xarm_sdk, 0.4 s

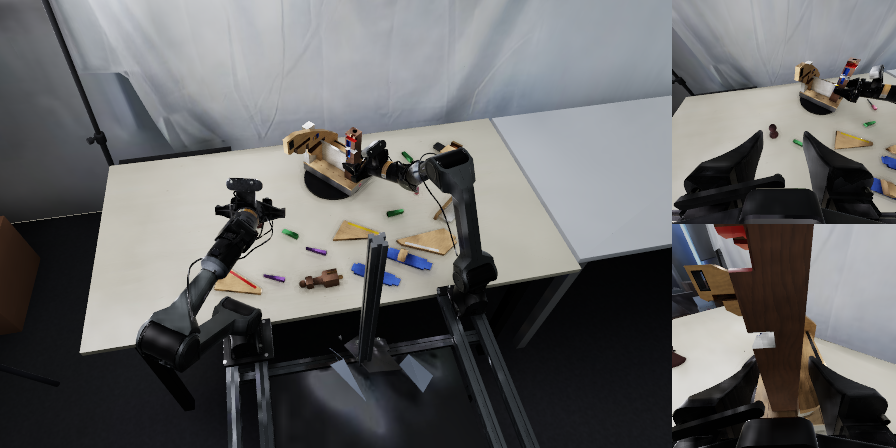R 501 -90 117, 74 62 -26, 64 -77 0, 63. L 244 219 266, 84 -17 -51, -21 -98 -3, 48. Camera -560 166 1146, 62 -12 -78, -18 -98 0
right.set_servo_cartesian([500.6, -89.8, 117.2, 179.6, -75.0, 40.0])
right.set_gripper_position(548)
left.set_servo_cartesian([244.2, 219.4, 266.4, -176.3, -59.2, -15.5])
left.set_gripper_position(418)

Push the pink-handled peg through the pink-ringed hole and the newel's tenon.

right.set_servo_cartesian([481.2, -107.7, 115.4, 182.7, -73.6, 36.9])
right.set_gripper_position(551)
left.set_servo_cartesian([244.0, 219.3, 266.1, -176.3, -59.1, -15.5])
left.set_gripper_position(417)
